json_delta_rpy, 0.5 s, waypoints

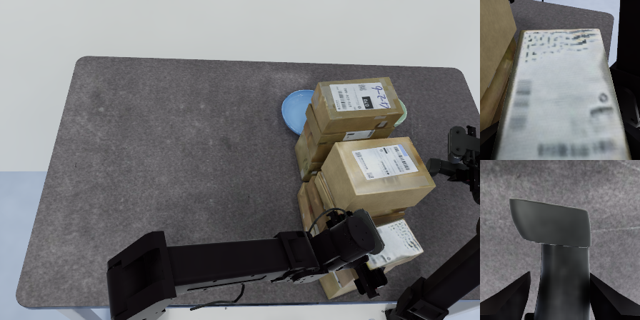R 321 -475 162, 14 2 -99, 95 -30 13, 47. L 110 -176 210, 21 -82 -53, -97 -24 -1, 73. Camera -116 189 911, 53 -14 -84, -8 -99 11

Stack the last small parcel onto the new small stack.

{"right": {"position": {"x": 2.8, "y": 3.6, "z": -73.4}, "rotation": {"roll": -0.8, "pitch": 6.8, "yaw": 3.1}, "grip": 0.03}, "left": {"position": {"x": 1.0, "y": 1.9, "z": -4.1}, "rotation": {"roll": 1.5, "pitch": -0.1, "yaw": 0.1}, "grip": 0.35}}
